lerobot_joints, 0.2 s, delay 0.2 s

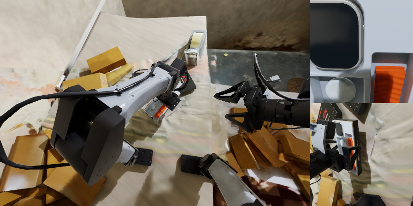R joints -33 74 69 -90 -41 -2, 209 -168 212, 30 59 -75, -44 -61 -66, 98. L joints -27 96 64 -55 -5 5, 274 40 56, 9 5 -99, -52 -85 -9, 92. Camera 64 19 565, 35 12 -93, 13 -99 -8
{"right_j1.pos": -33.4, "right_j2.pos": 73.9, "right_j3.pos": 68.7, "right_j4.pos": -90.5, "right_j5.pos": -41.4, "right_j6.pos": -1.9, "right_grip.pos": 100, "left_j1.pos": -27.3, "left_j2.pos": 95.9, "left_j3.pos": 63.8, "left_j4.pos": -54.5, "left_j5.pos": -4.9, "left_j6.pos": 4.6, "left_grip.pos": 93}

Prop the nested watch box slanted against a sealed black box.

{"right_j1.pos": -33.4, "right_j2.pos": 73.9, "right_j3.pos": 68.7, "right_j4.pos": -90.5, "right_j5.pos": -41.4, "right_j6.pos": -1.9, "right_grip.pos": 100, "left_j1.pos": -21.1, "left_j2.pos": 92.1, "left_j3.pos": 61.1, "left_j4.pos": -47.2, "left_j5.pos": -9.9, "left_j6.pos": 32.0, "left_grip.pos": 91}
